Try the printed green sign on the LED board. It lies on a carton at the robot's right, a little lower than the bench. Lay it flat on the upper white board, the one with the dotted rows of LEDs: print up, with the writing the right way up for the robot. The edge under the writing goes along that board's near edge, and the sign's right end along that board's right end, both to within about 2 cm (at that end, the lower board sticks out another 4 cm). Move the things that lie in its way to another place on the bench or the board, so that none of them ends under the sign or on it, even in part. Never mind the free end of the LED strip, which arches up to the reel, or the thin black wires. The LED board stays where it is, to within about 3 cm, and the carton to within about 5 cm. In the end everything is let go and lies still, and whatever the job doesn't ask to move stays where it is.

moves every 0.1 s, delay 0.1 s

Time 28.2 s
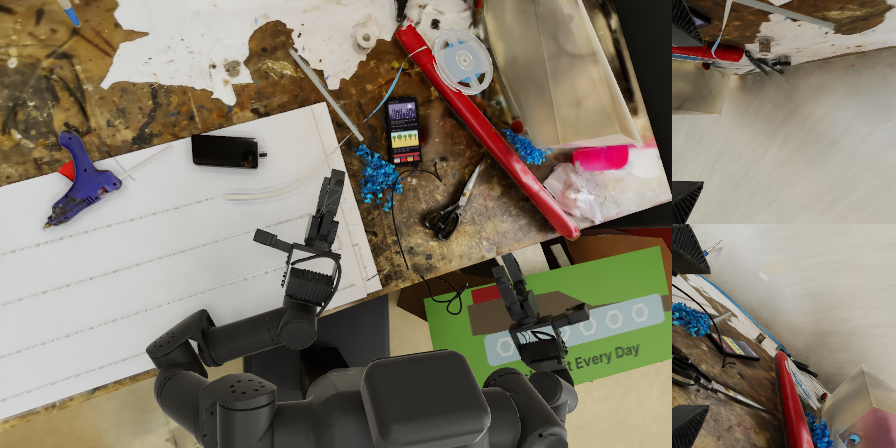C581 R639738244463506593561576520108e630699112 L536715290522500598500400500109e460734184

R516503488497505502500e499487494
R507501495e500495498
R503501498
R501501499
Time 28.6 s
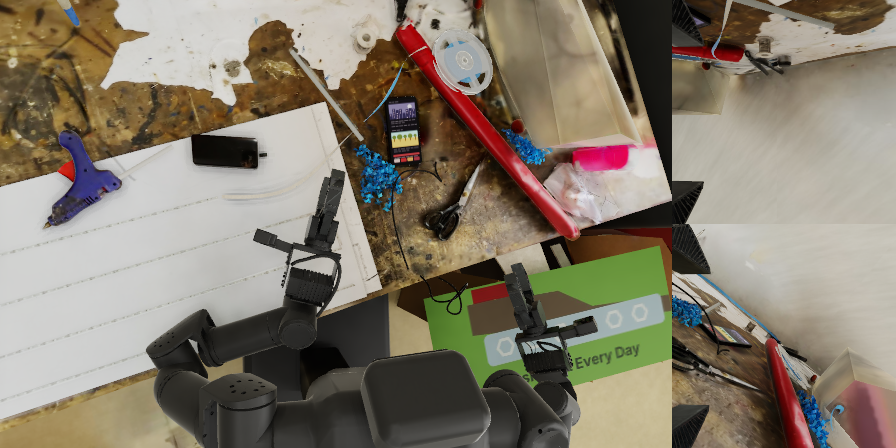C581 R643739241467507594561578515108e630695110 L536715290522500598500400500109e460734184

R501501499
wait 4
R502503497500501502500e500499499
R504508490499502507500e499495498
R507515479497504514500e499489495
R512523468495508519500e499482493
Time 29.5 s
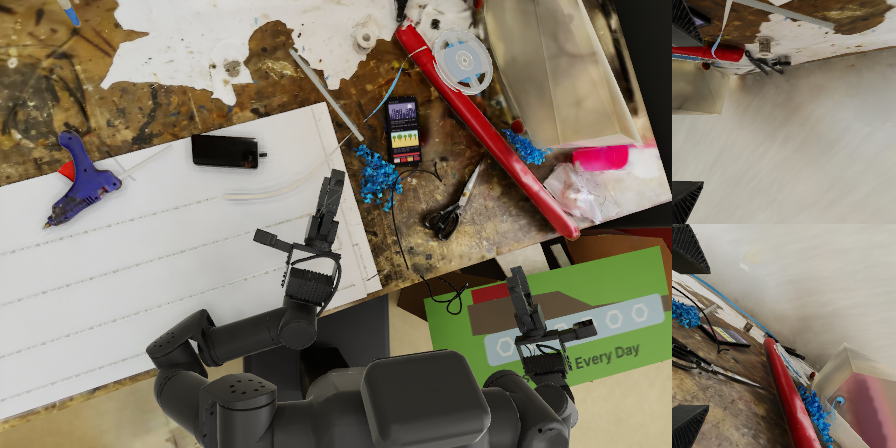C581 R645741237469505595553584512108e630692109 L536715290522500598500400500109e460734184

R518529457493511523500e498476492
R525532446492515525500e498472491
R533533434492519525500e498469492
R539534423491523523500e498466492
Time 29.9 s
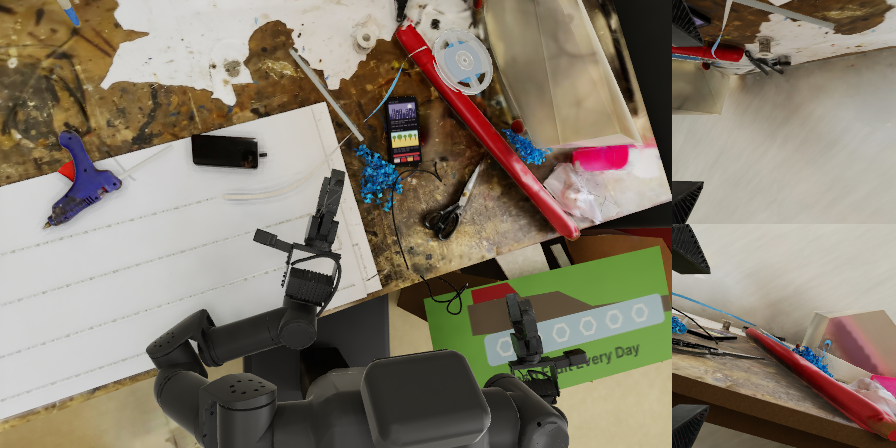C581 R657751216489505599520598497108e629683106 L536715290522500598500400500109e460734184

R543532412490526520500e498465494
R545527403490528516500e498465495
R544520398490529511500e498466497
R540512398489527507500e499468499
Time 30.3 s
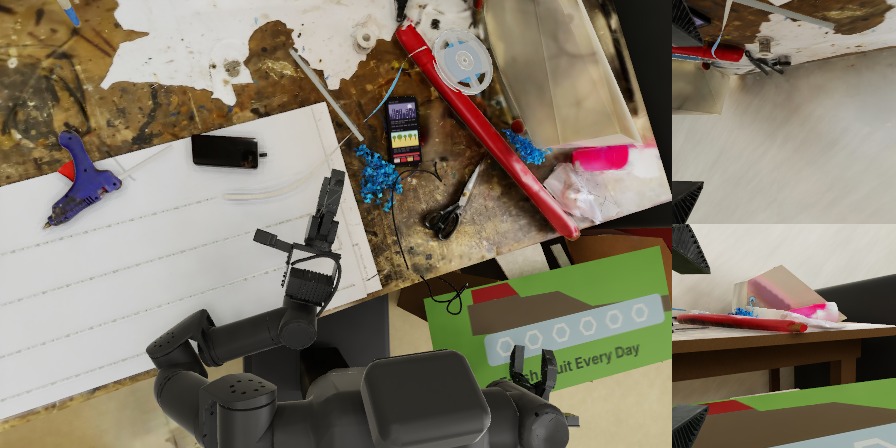C581 R677761179528518594492598484108e628670104 L536715290522500598500400500109e460734184

R534504404490524504500e499472500
R527497416491519501500e499477501
R518495436493514500500e500483501
R510496462495508500500e500489501
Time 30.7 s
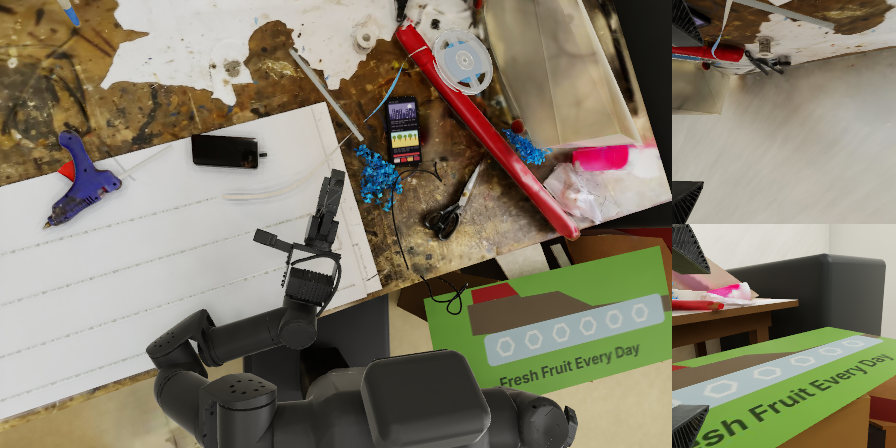C581 R689760145553529579483596476108e627661104 L536715290522500598500400500109e460734184

R502500486498503500500e501496501
R500501497
hold
hold
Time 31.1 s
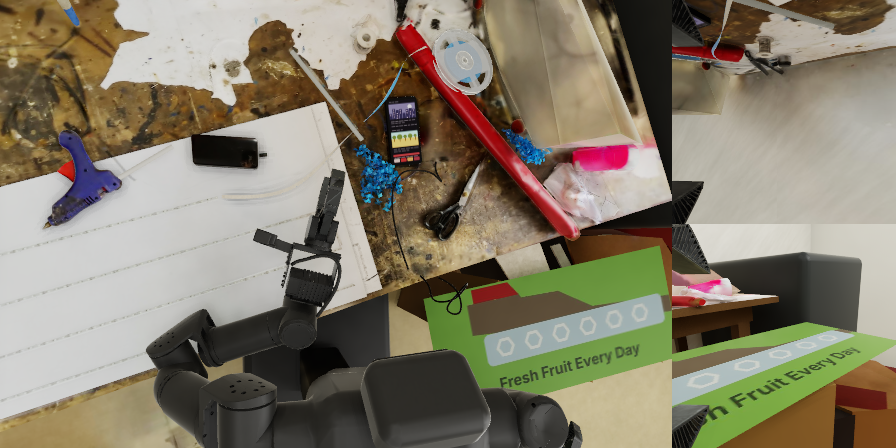C581 R690760141556531577482595475108e627660104 L536715290522500598500400500109e460734184

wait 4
R500514498504500498500
R501528495508500495500
R500538496509499495500e516559507
R500526499505499497500e518535508
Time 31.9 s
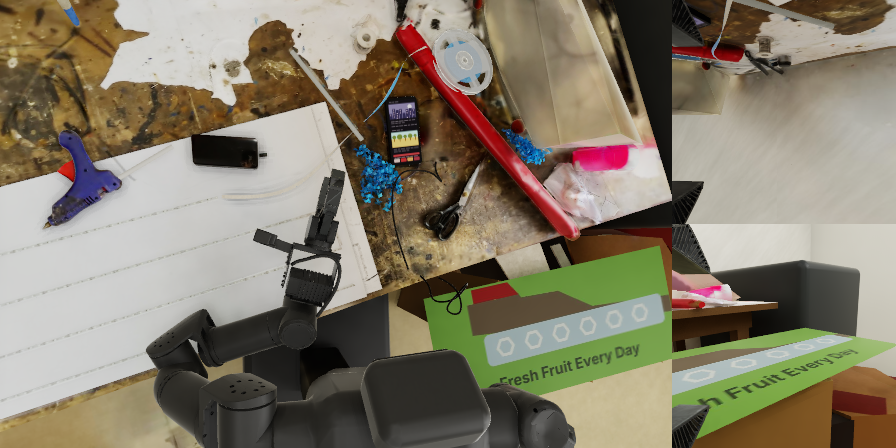C581 R691768138557520580489598484108e629672105 L536715290522500598500400500109e460734184

R499527500505499497500
R499531496507500495500
R499540499509500495500
R500525503505500498500
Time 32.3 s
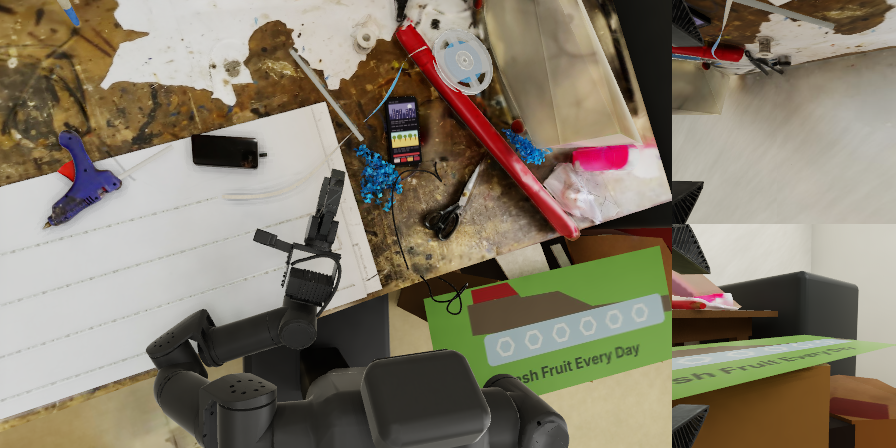C581 R691779136558508581496600493108e633691110 L536715290522500598500400500109e460734184

R499523511504499499465
R497520510504498497465
R497524515504498497470
R498517512504499498485
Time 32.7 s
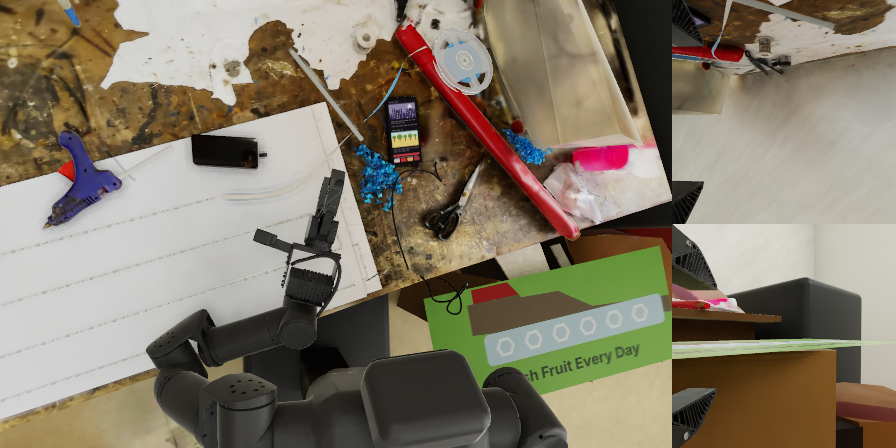C581 R690787140556502583499600498076e633706118 L536715290522500598500400500109e460734184

R498509512502499500460
R497504513500499501460
R498500510500499500461
R498499506500499500480
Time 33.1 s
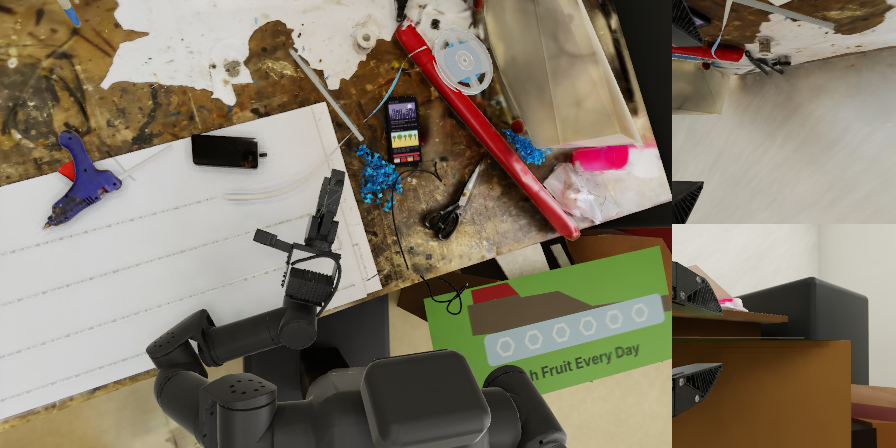C581 R689789145555500584500600500036e634711121 L536715290522500598500400500109e460734184

R498500506500499500491
R498499506
R498500507
R497500505500499500500
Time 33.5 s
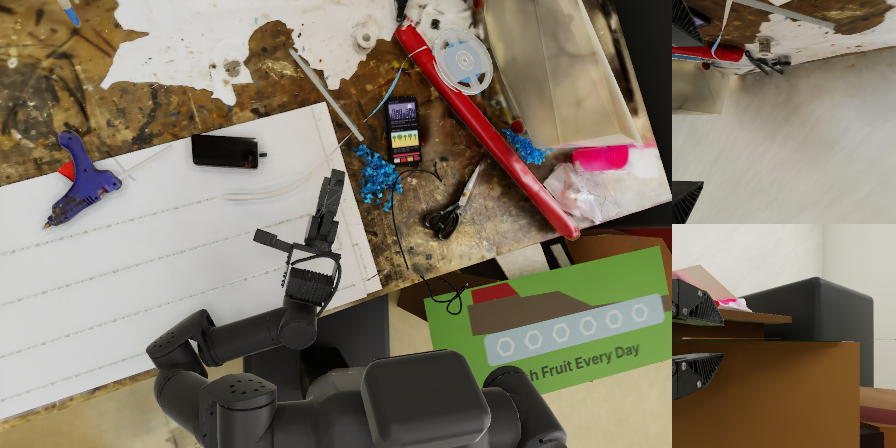C581 R689789148554500584500600500027e634709120 L536715290522500598500400500109e460734184

R498499502500499500473
R499499500500500500473
R500500500500500500483
R500502500
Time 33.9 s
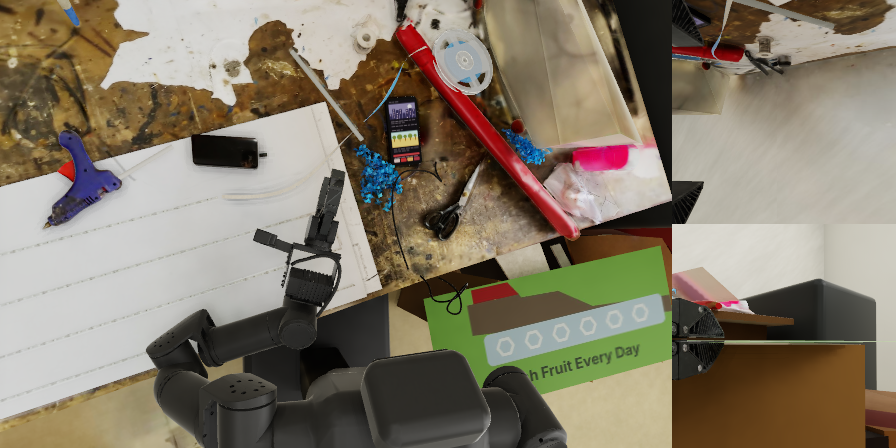C581 R688789148553499585500600500004e633708118 L536715290522500598500400500109e460734184

R500502500
R500502500
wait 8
R492497499500505501497
R485492498499510501497
R474491496500516501497
R469493496500519501497
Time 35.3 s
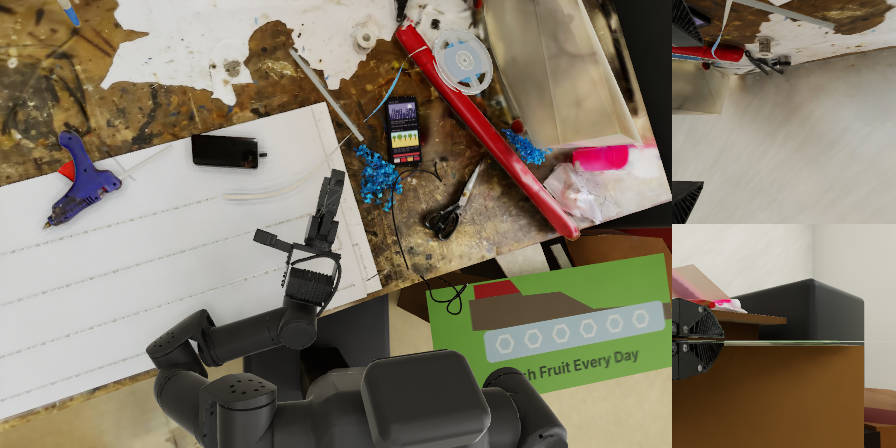C581 R683788149563501578500600499004e626703113 L536715290522500598500400500109e460734184

R468496499501521500497e464486486
R470497502501521500497e471492493
R470503507501518500497
R473507508501518500497
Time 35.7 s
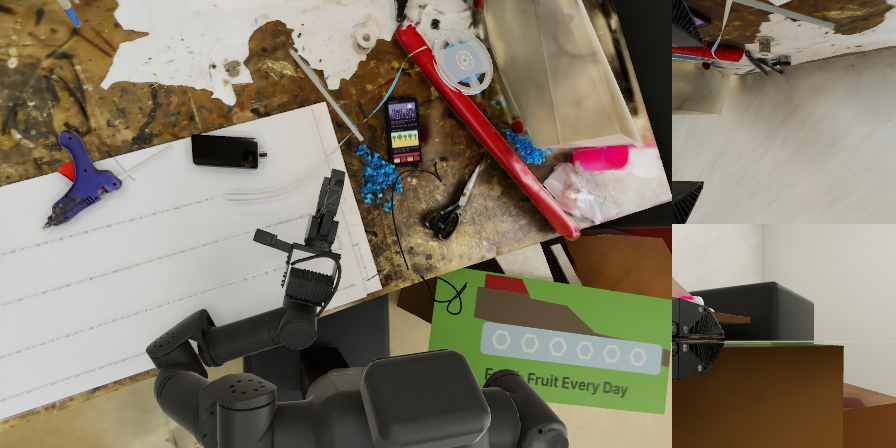C581 R672788149583501556500600499004e614699109 L536715290522500598500400500109e460734184

R484505505501511501529
R493503504501503501529
R498501500500500500523e504500500
R499499500500500500509e504500500
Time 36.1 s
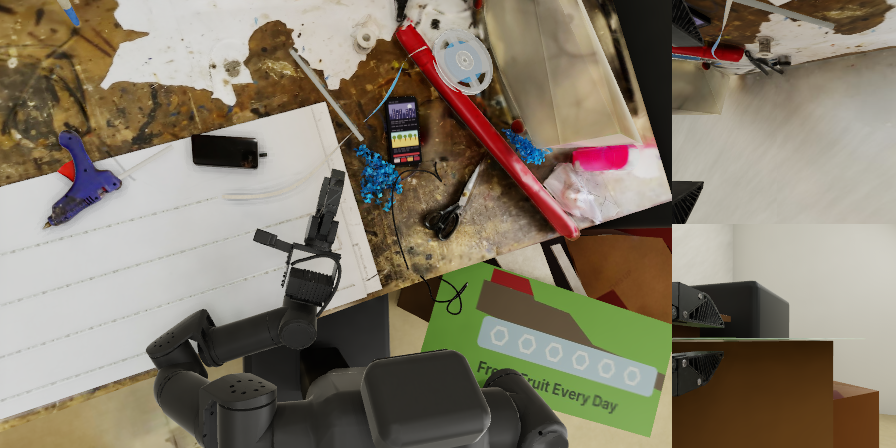C581 R668789150588501548499600499030e611701109 L536715290522500598500400500109e460734184

hold
hold
hold
hold
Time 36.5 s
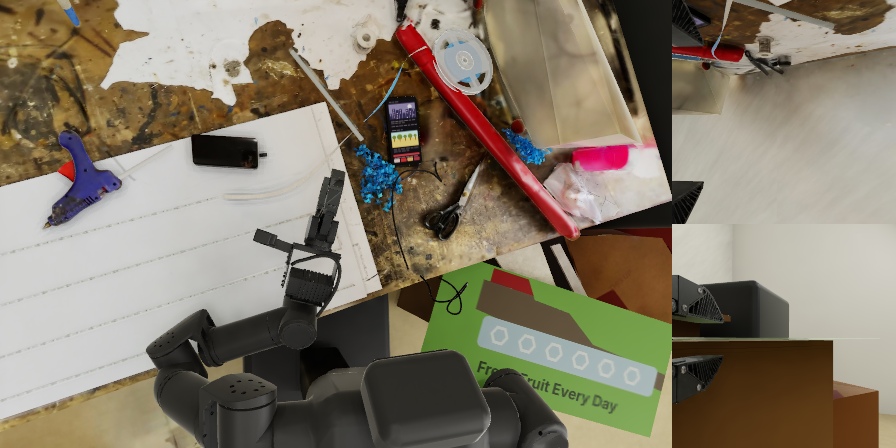C581 R668789150588501548499600499032e614701110 L536715290522500598500400500109e460734184

R513499496501492500500
R527499492501485500500
R534499488499482499500
R528499491499483499500e542502511
R519500495499488499500e530504510
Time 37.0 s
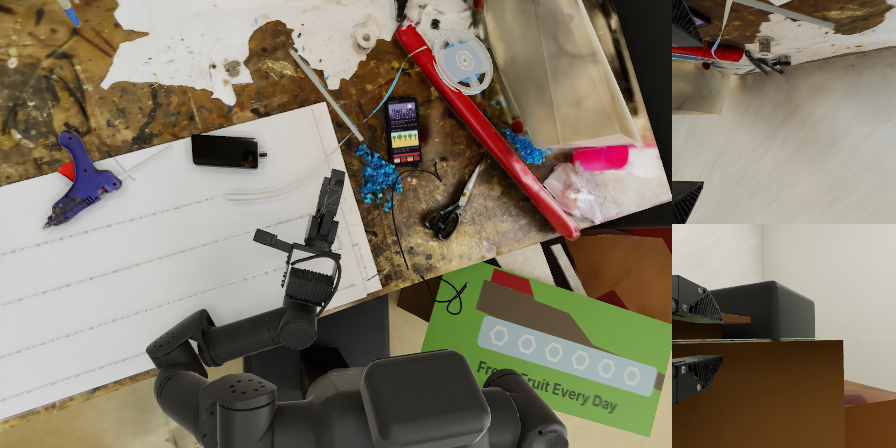C581 R677789147577501564499600500032e623700111 L536715290522500598500400500109e460734184

R514502498499490500500
R511502497500490500500
R513501497500491499500
R510501499500493500500
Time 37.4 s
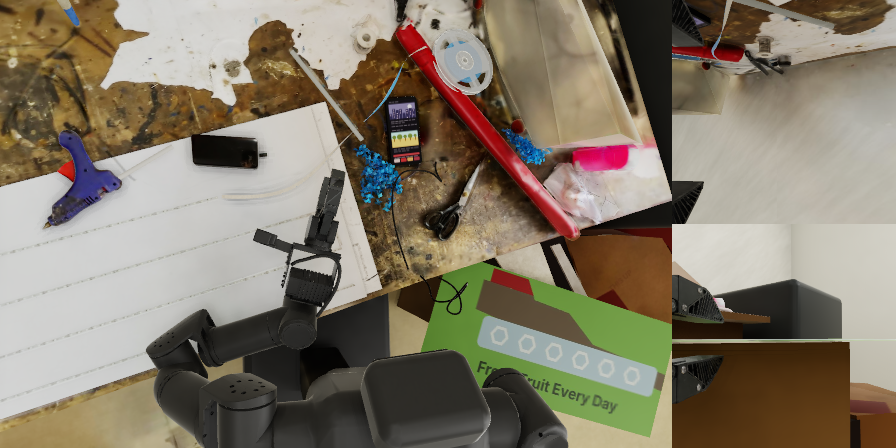C581 R684789145565501576499600499032e633702115 L536715290522500598500400500109e460734184

R506501500500495500500
R505500499500496500492
R505501499501495500492e500509506
R507500499500494500494e500511507
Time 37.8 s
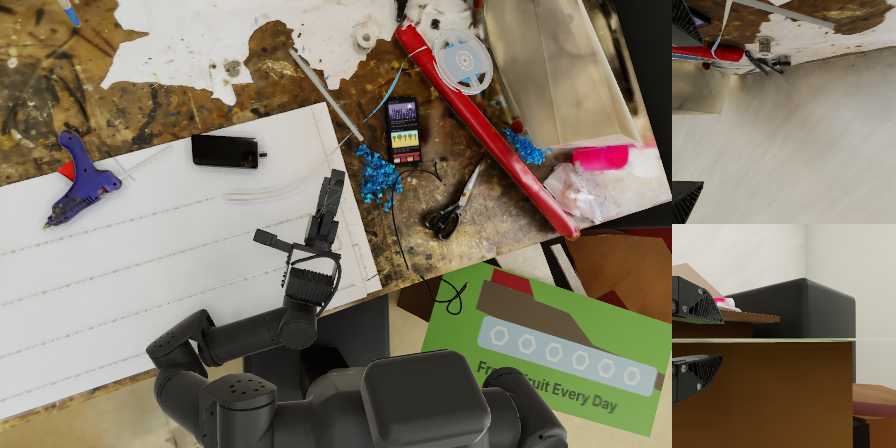C581 R685789145558501581499600499027e636705118 L536715290522500598500400500109e460734184

R510500498500496499500
R507499498501497499500
R503500501501498500475
R500501501500500500475
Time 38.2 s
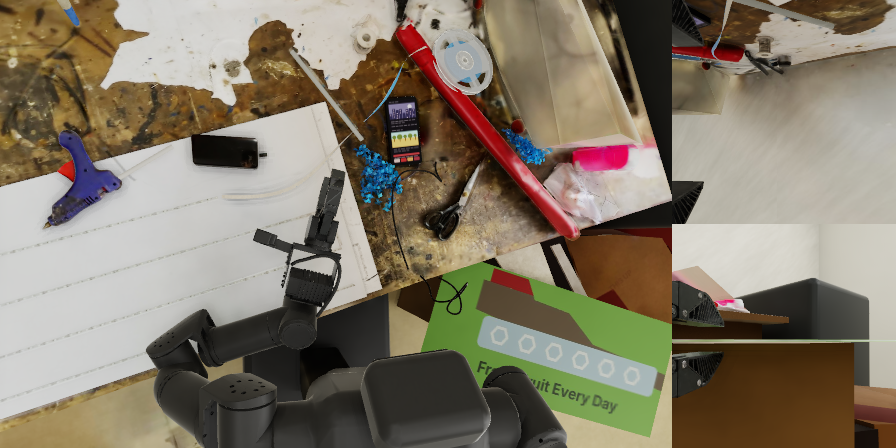C581 R688789144555501584499600500016e636709121 L536715290522500598500400500109e460734184

R500501501500500500484
R500502501
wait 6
R501489490498502501497
R503477480497503502497
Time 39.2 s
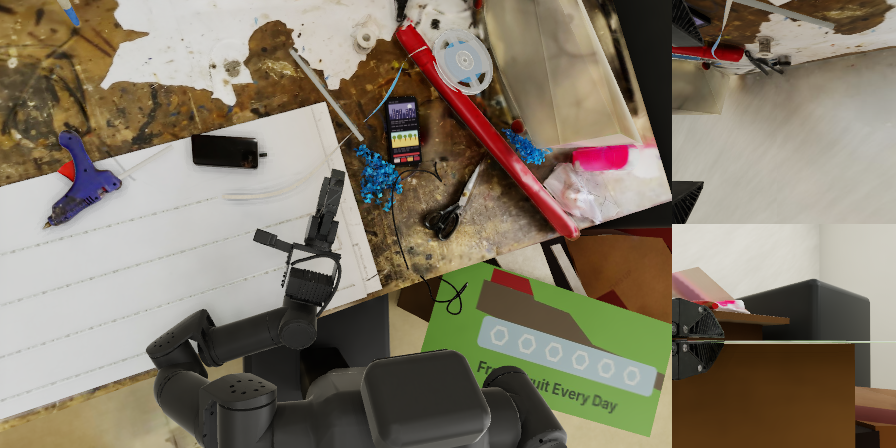C581 R688788145555501583499600500004e637706119 L536715290522500598500400500109e460734184

R505474467496504502497
R506477463496505501497
R506478465498505501497e492481488
R505465473499504501497e493467483
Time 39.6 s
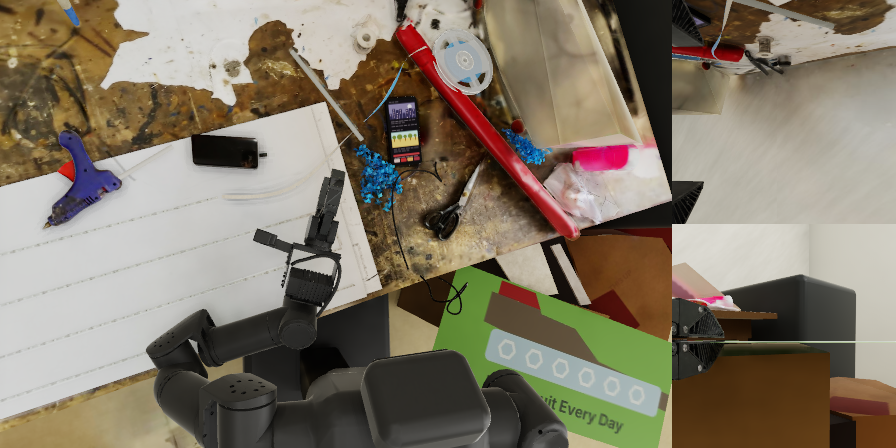C581 R689781132559509580494600494004e637694113 L536715290522500598500400500109e460734184

R506450479499503499497
R505439488501500497497
R504438494501499497497
R502437503502498497497
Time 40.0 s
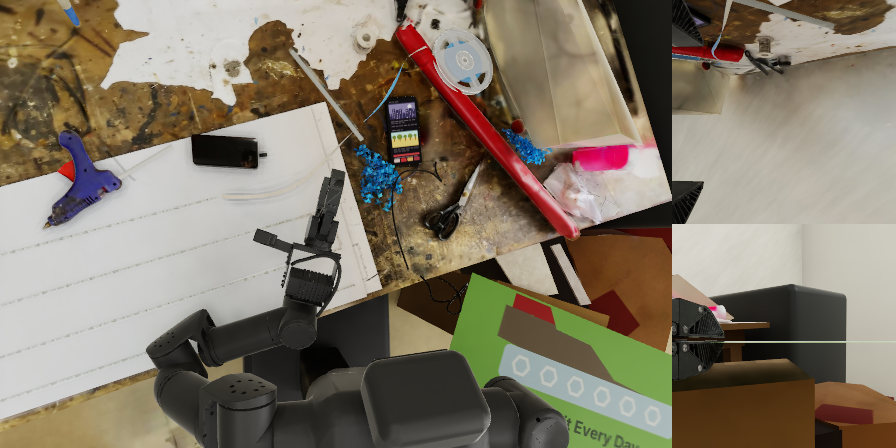C581 R690762127560510580493599492004e635676107 L536715290522500598500400500109e460734184

R501437507502498497497e493444496
R497441516503497497497e489448498
R494444523504497497497
R491449531504496497497
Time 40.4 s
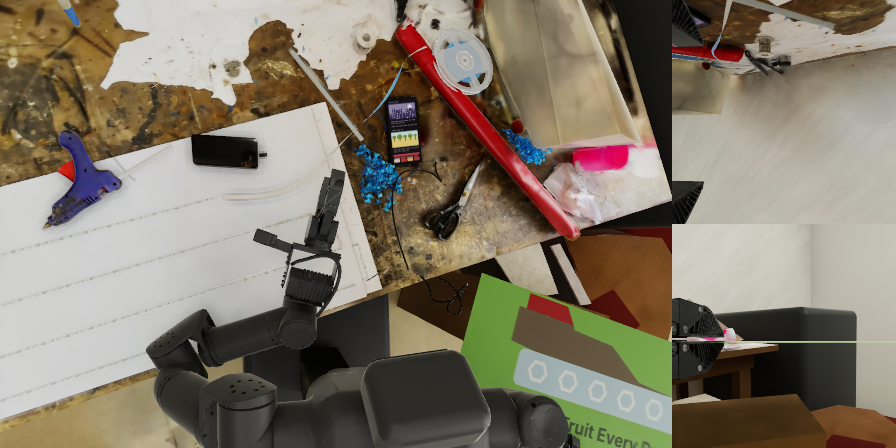C581 R688741134556507583495600495004e633656107 L536715290522500598500400500109e460734184

R489452534504495496497
R489453535504495496497
R489454536504496497497
R494470521503498497497
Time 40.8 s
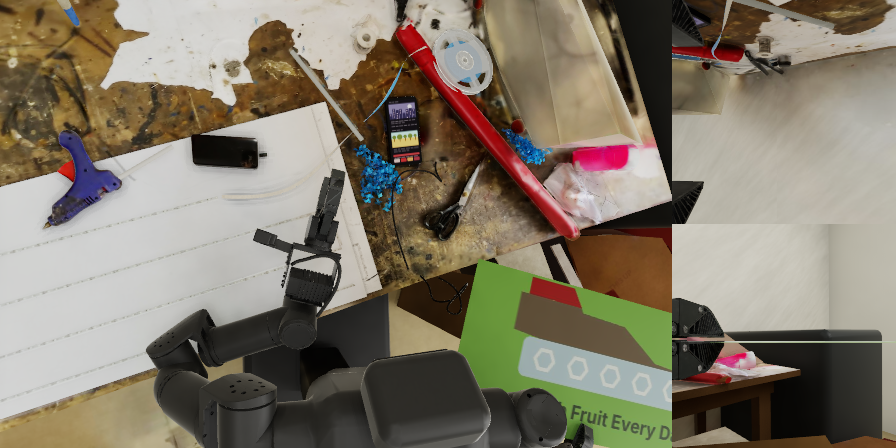C581 R683727147550503586497600498004e631643109 L536715290522500598500400500109e460734184

R499485506
R502493499e503497502
R502493500e503497502
R501494501
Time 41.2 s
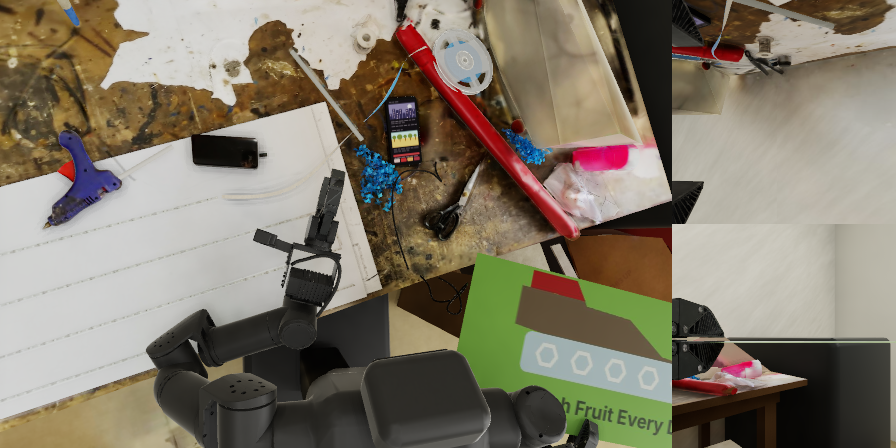C581 R682722150549502587499600498004e631637111 L536715290522500598500400500109e460734184

R501494500
R501494500
R501494500
R501489514501498499497
R502484529502495499497
R502481536502493498497
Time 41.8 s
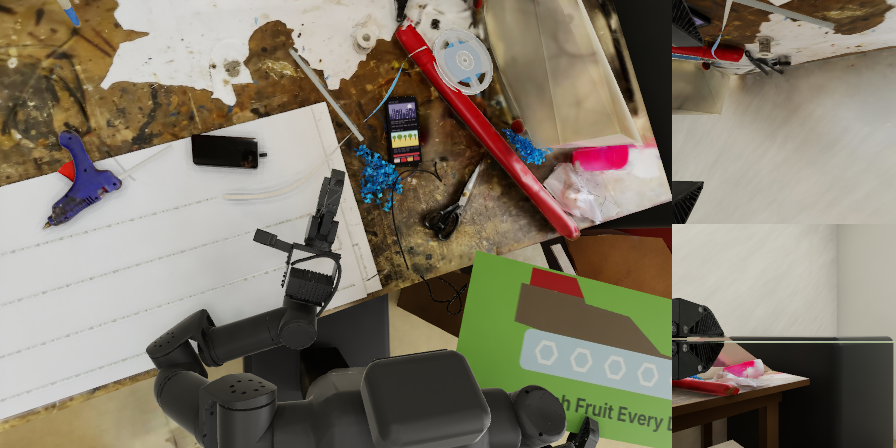C581 R682720155546502589498600498004e632635112 L536715290522500598500400500109e460734184

R502485525502496498497
R502485524502496499497
R502483530502495499497e513487513
R502481537503493498497e515486515
